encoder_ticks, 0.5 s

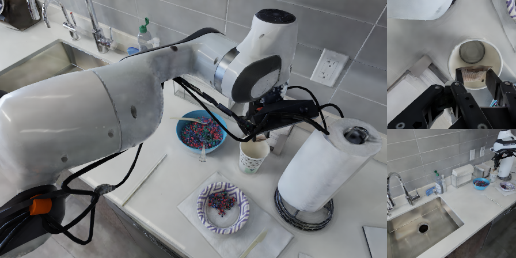R joints -38 61 28 -46 -29 109 -65, 738 -359 172, 7 -11 -99, -75 65 -13, 35. Camera 290 -451 724, 51 36 -78, 58 -81 0
1621,2738,2366,1519,1716,3292,1303,35

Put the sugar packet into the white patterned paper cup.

1621,2767,2356,1492,1708,3349,1316,0
